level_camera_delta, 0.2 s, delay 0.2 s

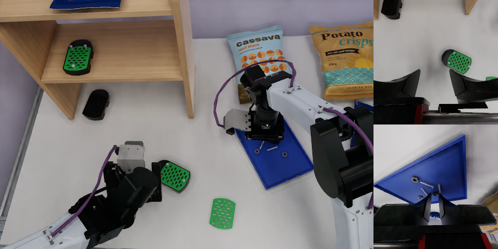R 184 836 382, 3 100 -4, 6 4 100, 20. L -187 779 250, 0 63 77, 100 5 -3, 82. Camera 852, -7 88 46, 100 8 0

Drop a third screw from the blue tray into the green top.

R490498507502500502501 L555495513513443499500
